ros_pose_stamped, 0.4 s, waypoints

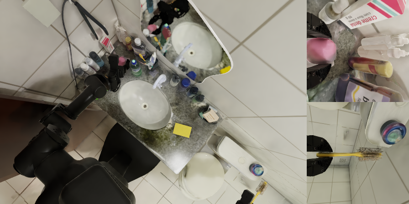R 303 -765 -6, 37 -62 -69, 9 -72 69, 11. L 464 430 24, 61 41 -67, 56 -83 1, 59. Camera 317 25 1070, 7 7 -100, 65 -76 -1
right_pose: {position: {x: 0.3031, y: -0.7649, z: -0.0064}, orientation: {x: 0.913, y: 0.113, z: 0.156, w: 0.359}}
right_gripper: {position: 0.0108}
left_pose: {position: {x: 0.4636, y: 0.4301, z: 0.0240}, orientation: {x: -0.873, y: -0.271, z: -0.388, w: 0.117}}
left_gripper: {position: 0.0591}

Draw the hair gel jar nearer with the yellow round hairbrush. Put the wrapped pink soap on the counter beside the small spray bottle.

right_pose: {position: {x: 0.3546, y: -0.7663, z: -0.0336}, orientation: {x: 0.901, y: 0.141, z: 0.161, w: 0.376}}
right_gripper: {position: 0.0000}
left_pose: {position: {x: 0.4599, y: 0.4269, z: 0.0345}, orientation: {x: -0.873, y: -0.271, z: -0.388, w: 0.118}}
left_gripper: {position: 0.0722}
